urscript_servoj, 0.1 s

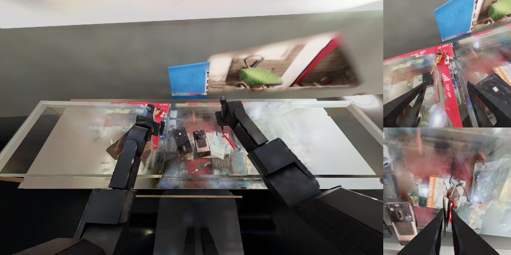R joints -23 9 28 -75 -19 -18 83, 573 -133 47, 15 4 -99, 11 -99 -3, 15. L joints 1 -10 -4 94 0 -7 -43, 564 222 94, 78 -4 -63, -20 -96 -18, 81. Torso joints 20. Base. Camera 217 23 611, 51 2 -86, 0 -100 -2
servoj([-0.4044, 0.1492, 0.4912, -1.3074, -0.3268, -0.3112, 1.4417]) # right
rq_move(218) # right
servoj([0.0177, -0.1754, -0.0743, 1.6484, 0.0002, -0.1269, -0.7556]) # left
rq_move(49) # left
set_torso([0.020])
set_base([0.000, 0.000, 0.0000])

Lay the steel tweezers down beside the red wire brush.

servoj([-0.4728, 0.1890, 0.4961, -1.2340, -0.3971, -0.2641, 1.4097]) # right
rq_move(255) # right
servoj([-0.0089, -0.1768, -0.1046, 1.6807, 0.0002, -0.1536, -0.7966]) # left
rq_move(50) # left
